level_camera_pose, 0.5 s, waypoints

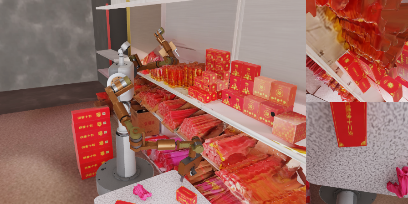R 208 921 1179, -11 98 13, -74 0 -68, 84. L 207 366 2228, 64 77 -3, 77 -64 -5, 84. Base. Camera 1127, 0 34 94, 100 0 0
R552730545489598513426500432084 L552592807564577497577436495084 B500500500

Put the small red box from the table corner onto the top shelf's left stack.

R558760544489599512431501428084
